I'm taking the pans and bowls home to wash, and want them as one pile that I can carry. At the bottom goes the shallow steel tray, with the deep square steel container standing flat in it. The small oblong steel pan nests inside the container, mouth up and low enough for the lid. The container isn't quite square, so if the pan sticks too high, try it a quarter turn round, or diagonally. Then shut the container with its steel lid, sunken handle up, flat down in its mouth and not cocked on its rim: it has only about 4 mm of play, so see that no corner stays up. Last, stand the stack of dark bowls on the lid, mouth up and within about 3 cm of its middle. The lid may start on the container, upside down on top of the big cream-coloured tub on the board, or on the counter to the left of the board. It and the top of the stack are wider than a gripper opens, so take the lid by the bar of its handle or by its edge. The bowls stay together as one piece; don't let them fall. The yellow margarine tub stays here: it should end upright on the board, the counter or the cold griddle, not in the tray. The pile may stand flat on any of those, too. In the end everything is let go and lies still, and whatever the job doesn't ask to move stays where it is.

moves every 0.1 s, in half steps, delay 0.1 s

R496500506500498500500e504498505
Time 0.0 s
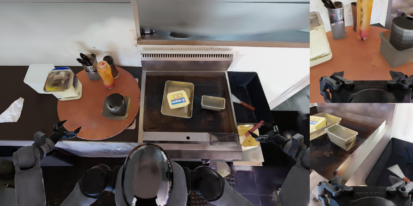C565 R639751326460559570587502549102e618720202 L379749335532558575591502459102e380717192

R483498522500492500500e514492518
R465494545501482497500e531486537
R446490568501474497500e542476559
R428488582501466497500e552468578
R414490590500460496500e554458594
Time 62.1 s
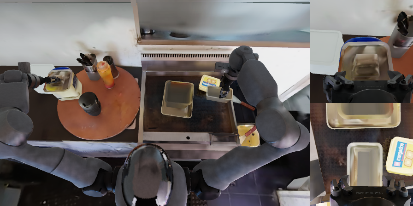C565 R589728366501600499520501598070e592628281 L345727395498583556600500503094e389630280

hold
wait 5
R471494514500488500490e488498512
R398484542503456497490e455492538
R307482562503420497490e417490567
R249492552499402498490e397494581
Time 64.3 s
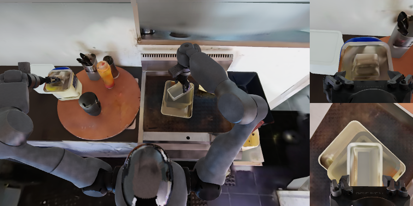C565 R534735378500600501447499585070e570630302 L345727395498583556600500503094e389630280

R504558494e524528527
R498546494
R496536495
R498530496
R501526497e519518514
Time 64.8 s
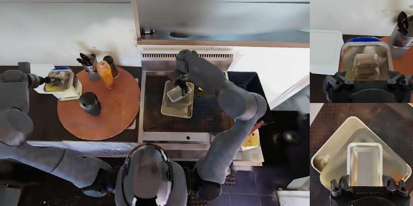C565 R535745378500600500447500585070e573634305 L345727395498583556600500503094e389630280

R503518497e522520512
R498514494
R498514496
R498516496
R500514496
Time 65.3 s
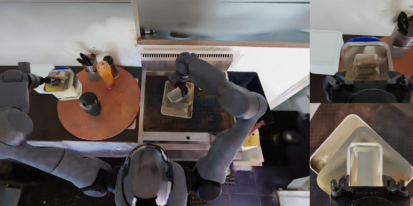C565 R535749378500600500447500585070e576637308 L345727395498583556600500503094e389630280

R501514497e515516509
R501512497e517516510
R498508496
R500502496
hold
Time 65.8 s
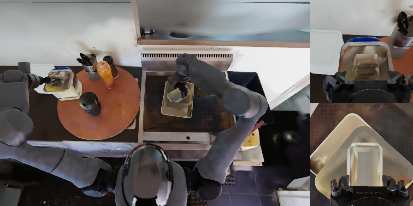C565 R535751378500600500447500585070e578639309 L345727395498583556600500503094e389630280

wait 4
R502502499499500498515
R500502500499500498515
R500500500499498498511
hold
hold
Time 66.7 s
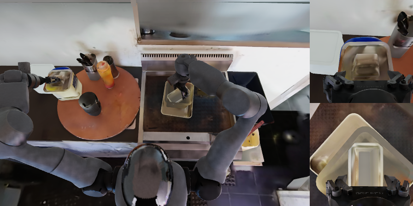C565 R535751377501600499446501584083e577638308 L345727395498583556600500503094e389630280

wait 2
R500474500
R500450500
R506426504502504506500
R519420503500508511500
R538440502498518520500
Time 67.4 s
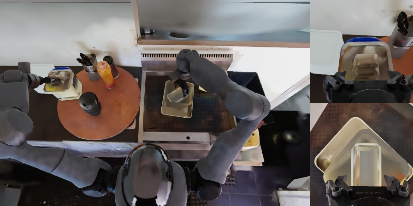C565 R536741377500600498447501585083e579637305 L345727395498583556600500503094e389630280

R548464500496524528500
R557478496494524528460
R557480496494524528460e557514466
R555480497494526528460e551512466
R560478499494526526478
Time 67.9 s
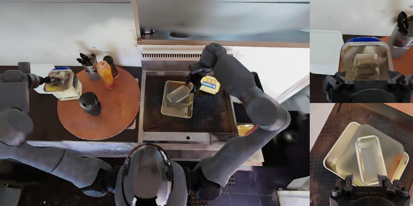C565 R547733376475597496465495594047e595640297 L345727395498583556600500503094e389630280

R558478498494524528490
R558480498495524530500
R558480498494526528500
R556478499494526528500e539524469
R551480498494522526500e532518472
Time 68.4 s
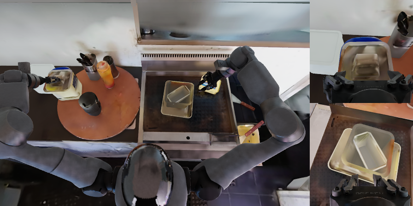C565 R561728375451587499488495599032e609647289 L345727395498583556600500503094e389630280

R549486499496520521500
R539488499497516519500
R521492498498508510500
R516494502499508507500
R514492498498508510500
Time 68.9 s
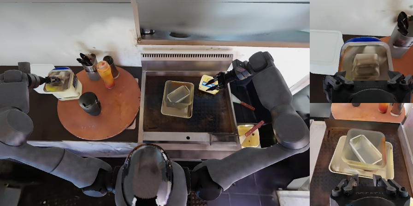C565 R570725374438578503502497600032e615651284 L345727395498583556600500503094e389630280

R519494499498508510500e503500492
R515496500499508507500e500496496
R514496498498506505500
R513492499499506507500
R513496499498506505500
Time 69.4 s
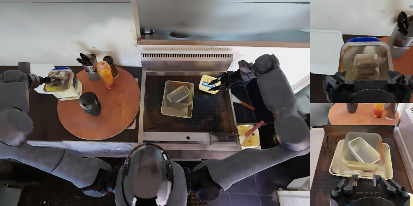C565 R573723374433574506507499600032e617652282 L345727395498583556600500503094e389630280

R513496499498506505500
R508496499
R504498500
hold
hold
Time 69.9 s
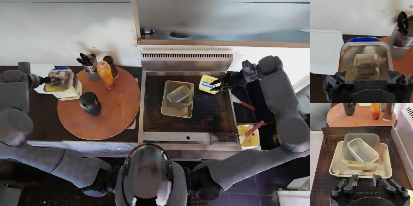C565 R575723374431572507510500599032e618653281 L345727395498583556600500503094e389630281

hold
L500508506
L501518513501498502500
L502524516
L506522515e523498536
L502522514e525500539
L496518512
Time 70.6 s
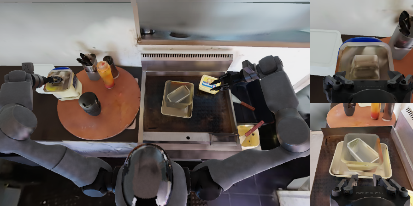C565 R575722374431572507511500599032e618653281 L345732398497583556600500504094e390631285

L496518510
L499516513
L500514511e514504522
L500512511e516502524
L497510508
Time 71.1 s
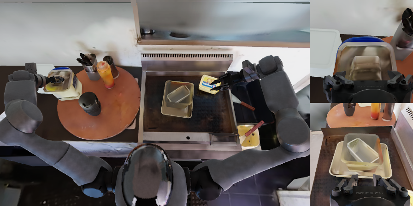C565 R575722374431572507511500599032e618653281 L345736401497583556600501504094e392633291

L499510507
L501508508
L500508506
L500504504500498500463e511500511
L499500503500498500463e510498509
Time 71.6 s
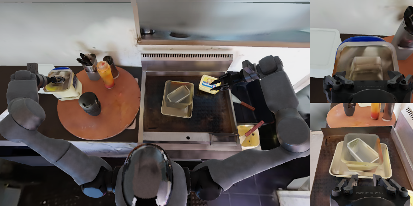C565 R575722374431572507511500599032e618653281 L345739402497583556600501504089e393634293

L500498500501500502473
L499500498501500502484
L499500498498500501484
L499500498498500501484
L500488500
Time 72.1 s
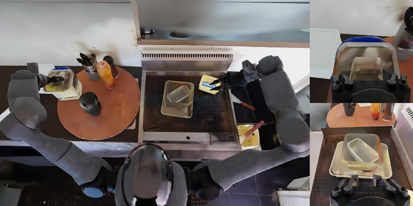C565 R575722374431572507511500599032e618653281 L345739402496583556600501505074e394634294

L500476500
L501466502
L500470506
L500482504e513494505
L501492502e512496508
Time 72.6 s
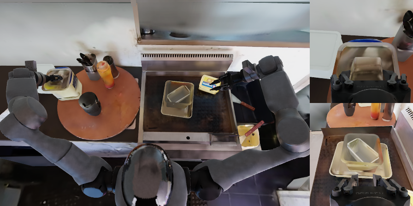C565 R575722374431572507511500599032e618653281 L345734402496583555600501505074e395633294

L500494504
L502496504
L502494504
L502496504
L502496504
L502496504
L503498501
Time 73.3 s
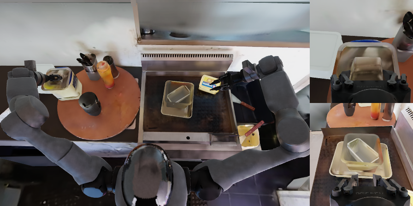C565 R575722374431572507511500599032e618653281 L344734402496583555600501505074e396632294

hold
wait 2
L505498496503502497490e492498490
L516486487507506491490e477494464
L531476474513512484490e457494433
L556464468521518476490e441498405
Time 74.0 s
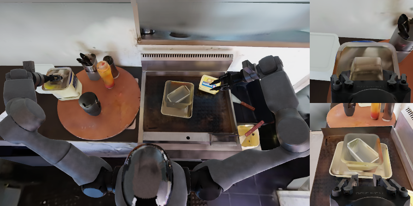C565 R575722374431572507511500599032e618653281 L347731401502581558600497501074e393632289

L587456464525524470490e431508386
L617446463530532468490e427524376
L643436463535538468490e428540378
L655428462535542470490e433554389
L654426460533544475490e439562410
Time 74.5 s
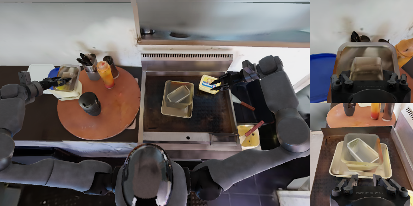C565 R575722374431572507511500599032e618653281 L373717392537559572593477470074e377637261

L639426460531540481490e451562429
L614436466527532487490e464552450
L571462477516520491490e479534474
L530486490505508496490e492514490
L507498497
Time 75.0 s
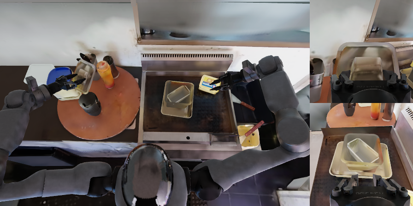C565 R575722374431572507511500599032e618653281 L400702384563538568578476442074e367649247

hold
hold
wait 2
L506504500500500496490e494510500
L522508502502500484490e480530499
L546510502503500466490e465558499
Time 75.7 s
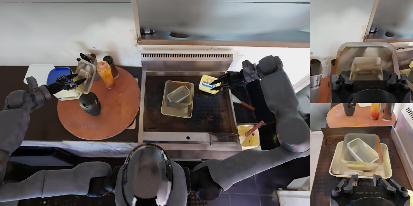C565 R575722374431572507511500599032e618653281 L401702384564535568577474442074e365652246

L576512501505502450490e454586504
L604508500505506439490e451608512
L631498498500510433490e452626526
L654482495498512427490e460634540
L673464485495518426490e474636556
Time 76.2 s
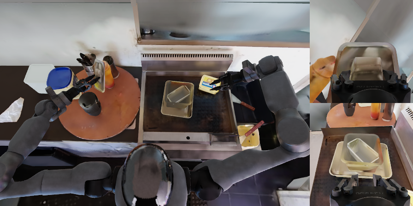C565 R575722374431572507511500599032e618653281 L425703386574497567553442439074e355676250

L685456471490524428490e488632574
L685440460488528434490e502620584
L681436447485532443490e513602590
L664436436485534454490e523584586
L636442435487530464490e525562576
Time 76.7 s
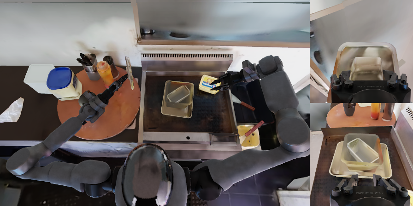C565 R575722374431572507511500599032e618653281 L470690378574460554497418442074e353707269

L601456445490524476490e523542560
L562474461493516488490e515524535
L524488484498506494490e505508513
L505494496
hold
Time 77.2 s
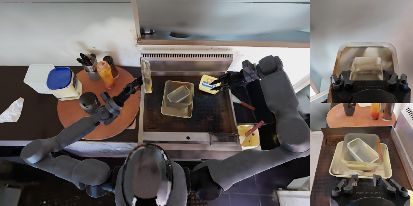C565 R575722374431572507511500599032e618653281 L488683369574452546477417450074e357715280

hold
hold
R478486509504498500500e498498501
R416450526514494503500e489486500
R336406538528488504500e478468500
R270372524536482503500e467454499
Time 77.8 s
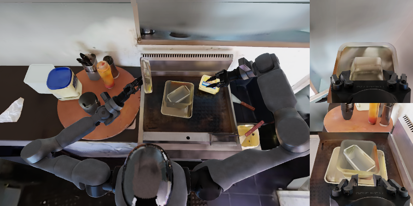C565 R564716378430571511510493599032e616651281 L488682369574451546477417450074e357715281

R236360490539478499500e462448496
R236370453540476497500e461450495
R266396426536478494500e462454492
R317430420529482492500e468464491
R387464436519486494500e480478493
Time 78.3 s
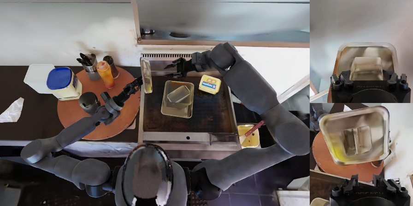C565 R505685374429566524495461592032e608640280 L488682369574451546477417449074e357715281

R455490469507492497500e492492497
R492500492
R499502498
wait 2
R486508502503500501500
R476512504504498500500
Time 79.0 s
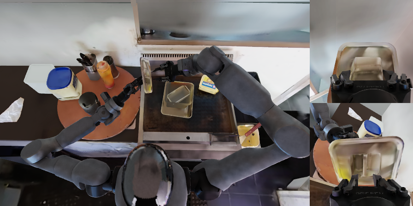C565 R494682369429565526491455589032e605638280 L488682369574451546477417449074e357715281

R473516498
R478512500
R487508499
R488506498
R486504497
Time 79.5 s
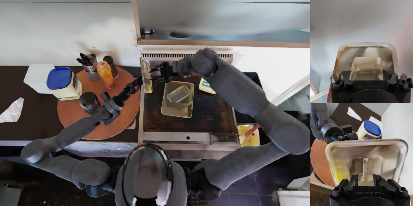C565 R490684369429566526489454588032e603637282 L488682369574451546477417449074e357715281

R486506497
R486506497
R487504499
R488504498
R493502499502500499468
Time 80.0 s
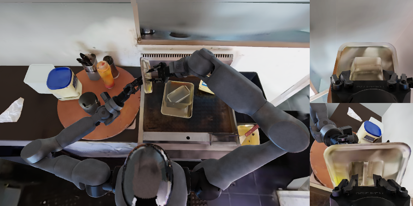C565 R487685369429566525489454588032e602636283 L488682369574451546477417449074e357715281

R497502499502500499468
R498502496500498500479
R499500498500500500492
R499500498500500500492
R500500500500500500492
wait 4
L500502500500500500517
